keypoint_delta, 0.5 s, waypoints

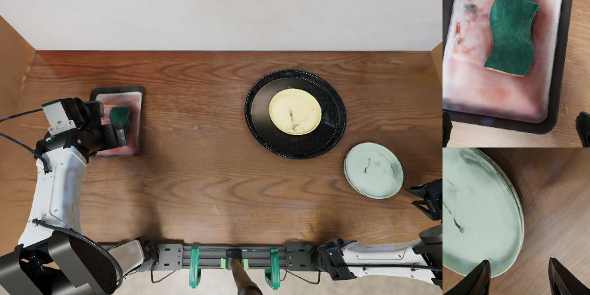R 551 700 103, -18 94 30, 46 35 -82, 42. L -337 650 273, -9 87 48, 98 -1 19, 91. Camera 789, 0 94 34, 100 0 0

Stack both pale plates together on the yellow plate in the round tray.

R488565512494494508495501500 L500500500504500501496500499
